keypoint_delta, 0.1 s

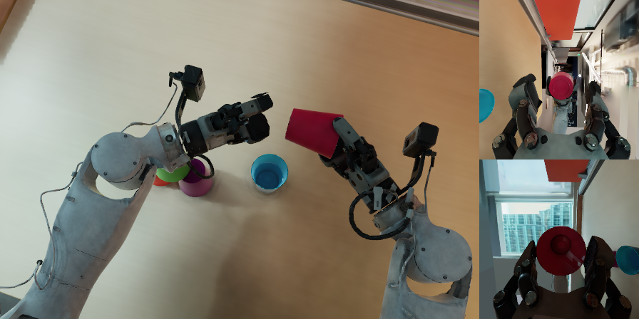R 154 683 258, -54 1 84, 2 100 0, 81. L 43 680 292, 93 0 37, 1 -100 -1, 78. Camera 939, 0 96 29, 100 0 0

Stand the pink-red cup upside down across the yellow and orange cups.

R500498502505538503502457502 L503501499500495502501504501
